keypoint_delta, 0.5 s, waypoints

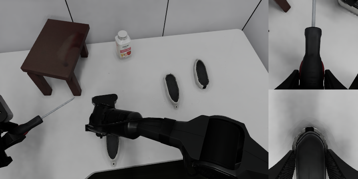R -78 646 238, -2 97 25, 100 0 9, 39. L -306 497 170, 26 89 37, 64 13 -76, 32. Camera 693, 0 86 52, 100 0 0

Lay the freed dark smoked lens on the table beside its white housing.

R525473509508504489498503488 L500500500491499510509502489
